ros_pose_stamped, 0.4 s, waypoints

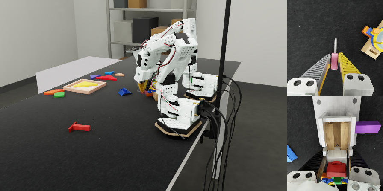R 178 -146 25, 1 1 -100, -81 -58 -1, 26. L 132 6 63, 29 -20 -94, -37 -93 8, 9. Camera -224 738 340, 42 -84 -35, -89 -45 0
right_pose: {position: {x: 0.1778, y: -0.1463, z: 0.0252}, orientation: {x: -0.890, y: 0.456, z: -0.004, w: 0.006}}
right_gripper: {position: 0.0256}
left_pose: {position: {x: 0.1320, y: 0.0056, z: 0.0626}, orientation: {x: 0.968, y: -0.177, z: 0.163, w: 0.074}}
left_gripper: {position: 0.0089}

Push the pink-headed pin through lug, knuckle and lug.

right_pose: {position: {x: 0.1759, y: -0.1442, z: 0.0230}, orientation: {x: -0.892, y: 0.451, z: -0.010, w: 0.009}}
right_gripper: {position: 0.0181}
left_pose: {position: {x: 0.0671, y: -0.0562, z: 0.0574}, orientation: {x: 0.875, y: -0.396, z: 0.219, w: 0.173}}
left_gripper: {position: 0.0000}
